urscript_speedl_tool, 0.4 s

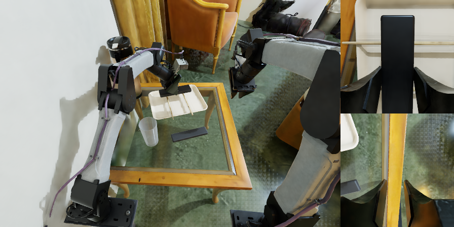R 249 425 496, 1 87 49, 100 0 -1, 28. L 0 497 641, 68 72 15, 22 0 -98, 48. Camera 567, -4 73 69, 100 5 0

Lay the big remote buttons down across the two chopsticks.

speedl(in_tool([0.000, 0.000, 0.000, 0.00, 0.00, 0.00]), a=5) # right
rq_move(173) # right
speedl(in_tool([-0.005, 0.000, 0.006, 0.01, 0.01, 0.03]), a=5) # left
rq_move(167) # left
